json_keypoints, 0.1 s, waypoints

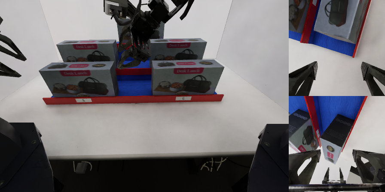R 283 84 185, 25 64 -72, -90 -12 -42, 69. L 269 410 168, 44 -34 -83, -90 -25 -37, 69. Camera -95 5 317, 80 1 -60, 1 -100 -1
{"right": {"points": [253.0, 6.2, 271.9, 323.2, 88.7, 203.9, 243.3, 78.4, 166.8]}, "left": {"points": [216.4, 450.9, 268.1, 228.8, 399.3, 151.7, 308.4, 421.4, 184.3]}}

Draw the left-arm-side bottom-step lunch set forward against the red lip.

{"right": {"points": [240.3, 0.4, 299.0, 310.4, 91.0, 241.4, 234.9, 75.1, 195.0]}, "left": {"points": [179.7, 422.8, 315.3, 209.8, 388.7, 195.4, 284.2, 409.3, 242.3]}}
